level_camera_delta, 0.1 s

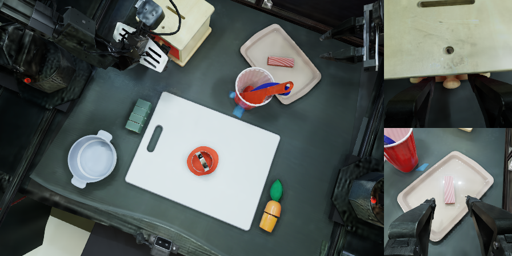R 343 579 294, -81 57 9, 11 1 99, 37. L -79 633 327, 41 74 53, 80 0 -61, 43. Camera 697, 1 99 15, 100 -1 0

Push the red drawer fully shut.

R500500500500500500501 L500498500500500499500
